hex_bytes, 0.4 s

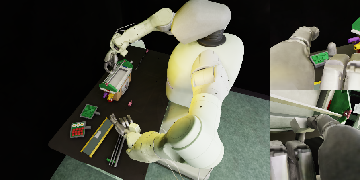R -165 688 763, 15 70 -70, 76 -53 -37, 12, tips -28 -87 195, -25 -103 195, -15 -76 100, 4 -80 92, 22 -87 79. L -122 672 391, -64 -44 63, 10 76 64, 30, tips -34 85 195, -33 122 194, -12 79 98, 5 80 91, 24 86 80. Camera 863, 0 76 65, 100 0 0

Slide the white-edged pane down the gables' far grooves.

800800800800800800B907E18468287ED7C681D800800800800800800800800800800800800800800800ABC800800800800800800800800800800800800800800800
